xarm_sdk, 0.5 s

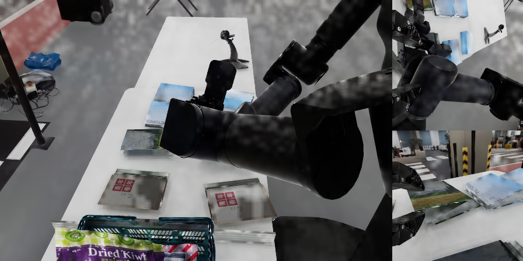R 543 -168 71, 73 -47 -50, -43 27 -86, 38. L 377 4 279, -33 -73 -60, -91 42 0, 68. Camera 443 616 764, 2 -78 -63, -100 -3 0
right.set_servo_cartesian([542.6, -168.0, 71.2, -120.2, -0.4, -122.7])
right.set_gripper_position(321)
left.set_servo_cartesian([377.3, 3.7, 278.8, 179.6, -53.0, -114.3])
left.set_gripper_position(583)

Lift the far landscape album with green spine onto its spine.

right.set_servo_cartesian([543.9, -167.4, 72.5, -120.0, -0.3, -122.4])
right.set_gripper_position(315)
left.set_servo_cartesian([377.4, 3.4, 278.8, 179.7, -53.1, -114.3])
left.set_gripper_position(585)
